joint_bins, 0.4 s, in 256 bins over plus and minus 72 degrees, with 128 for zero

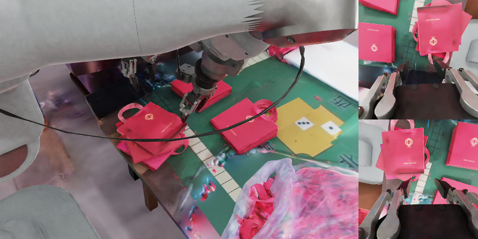R joints 34 58 -101 92 47 -21 -37, 420 -72 116, -6 25 -97, 97 22 -1, 62. L joints -35 -52 104 -108 -74 38 6, 384 107 118, 5 -17 -98, -97 -24 -1, 61. Camera 20 -568 778, 40 55 -73, 81 -59 0

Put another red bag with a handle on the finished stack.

130 121 125 142 122 125 132 154 129 127 131 113 111 127 103 155
